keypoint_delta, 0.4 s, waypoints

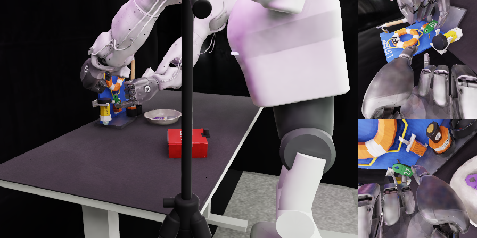R -225 306 1242, -86 38 35, 44 19 88, 27, tips -50 -78 195, -48 -115 196, -28 -78 95, -8 -81 90, 11 -88 80. L -267 211 1170, 18 55 81, -81 55 -20, 27, tips -49 81 190, -47 117 190, -28 84 91, -7 86 85, 10 93 75. Camera 391, 0 28 96, 100 0 0

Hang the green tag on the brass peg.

R491506502513505524489495476t500500500 L500500500496502499504498501t500500500i500500500m500500500
